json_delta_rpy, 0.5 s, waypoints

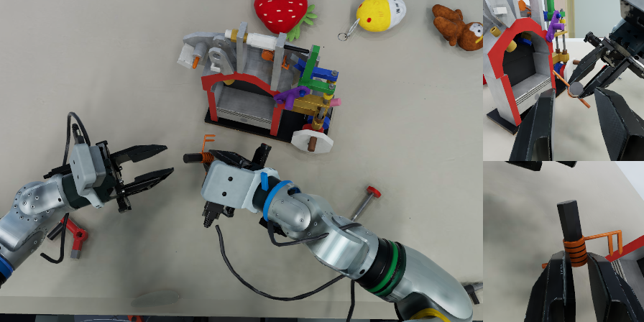R 299 0 103, 58 71 -40, 78 -36 51, 16. L 286 69 134, 35 -94 1, -93 -35 -7, 30. Camera 80 -42 663, 36 0 -93, 0 -100 0

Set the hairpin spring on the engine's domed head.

{"right": {"position": {"x": 1.4, "y": 0.4, "z": 4.4}, "rotation": {"roll": 0.1, "pitch": -1.0, "yaw": -0.1}, "grip": 0.00}, "left": {"position": {"x": -5.0, "y": 5.0, "z": -13.0}, "rotation": {"roll": 1.9, "pitch": -0.1, "yaw": -1.2}, "grip": 0.34}}
